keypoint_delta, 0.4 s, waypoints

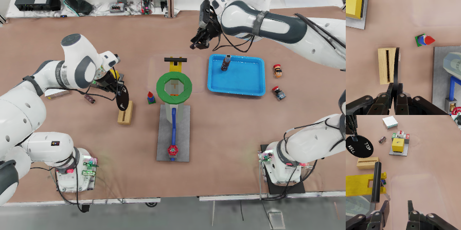R 80 762 643, -59 81 5, 10 0 100, 30. L -274 888 463, 19 98 -5, 98 -19 -7, 6. Camera 1120, -2 93 37, 100 2 0

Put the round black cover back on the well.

R504545567506505494507504503 L487426523547478489562485489
